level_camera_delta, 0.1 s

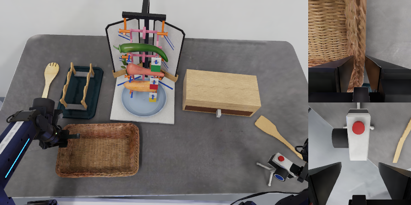R 494 693 154, 20 97 -16, 66 -1 76, 61. L -307 786 252, 1 100 8, -100 1 -4, 15. Camera 860, 3 88 48, 100 -4 0

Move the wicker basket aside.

R500500500500500500501 L445500505500504501485
